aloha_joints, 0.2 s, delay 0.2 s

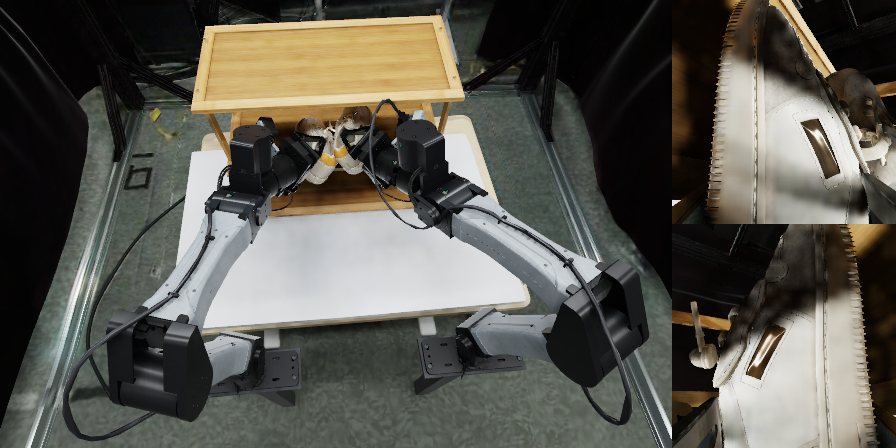R joints 28 71 52 0 -5 65, 356 -20 267, 79 53 -32, -3 -49 -87, 65. L joints -16 71 52 -6 20 -59, 364 66 247, 72 -57 -39, 6 -52 85, 62. Camera -137 44 842, 49 -2 -87, -8 -100 -2
[-0.281, 1.234, 0.911, -0.109, 0.351, -1.028, 0.63, 0.497, 1.238, 0.914, -0.004, -0.086, 1.141, 0.66]

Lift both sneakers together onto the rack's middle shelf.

[-0.251, 1.369, 0.963, 0.031, 0.375, -1.015, 0.23, 0.441, 1.373, 0.961, 0.063, -0.157, 1.098, 0.26]
